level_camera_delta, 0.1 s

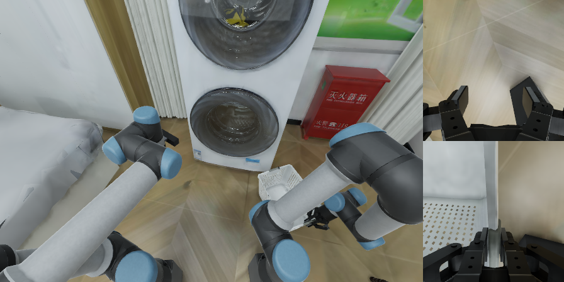R 488 1032 352, -47 88 -9, 33 7 -94, 12. L -227 654 440, -4 100 -6, 80 -1 -60, 60. Camera 1231, -2 73 68, 100 3 0

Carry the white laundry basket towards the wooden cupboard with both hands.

R500500500500500500488 L564546510493494503501
